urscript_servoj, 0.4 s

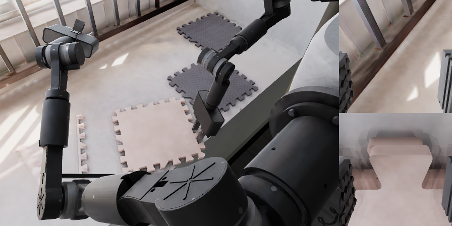R joints -23 98 -6 -82 62 72 -150, 337 41 34, 10 21 -97, -89 45 1, 40. L joints -130 -76 128 -90 -44 46 27, 767 182 304, 64 -68 -37, -77 -56 -30, 39. Camera -9 509 832, 47 -44 -77, -68 -73 0
servoj([-0.3964, 1.7100, -0.1075, -1.4267, 1.0745, 1.2627, -2.6191]) # right
rq_move(129) # right
servoj([-2.2706, -1.3270, 2.2287, -1.5755, -0.7716, 0.8008, 0.4717]) # left
rq_move(131) # left

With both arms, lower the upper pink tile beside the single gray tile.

servoj([-0.3946, 1.7127, -0.1235, -1.4182, 1.0799, 1.2442, -2.6164]) # right
rq_move(130) # right
